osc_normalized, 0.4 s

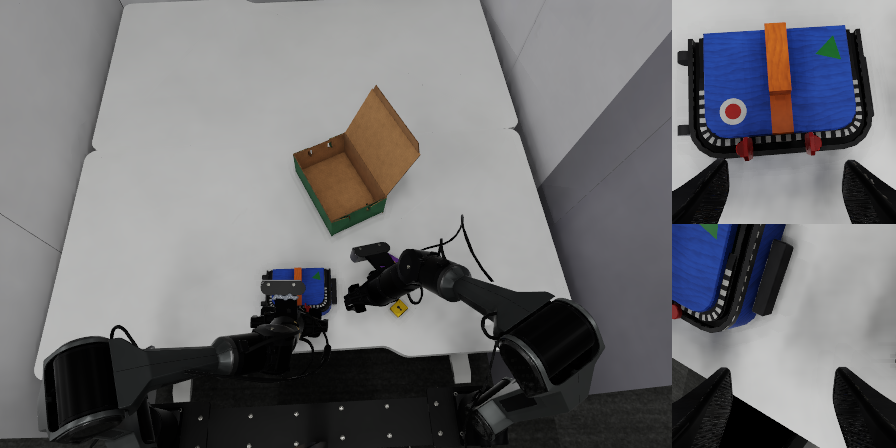R 222 -96 75, 1 42 -91, 30 -87 -40, 55. L 197 41 85, 46 -7 -88, -11 -99 2, 66. Camera -21 -36 939, 44 -2 -90, -5 -100 -1

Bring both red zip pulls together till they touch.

[-0.041, -0.223, -0.001, -0.214, -0.131, 0.177, -0.10, 0.050, -0.004, -0.101, 0.009, -0.001, -0.009, -0.31]
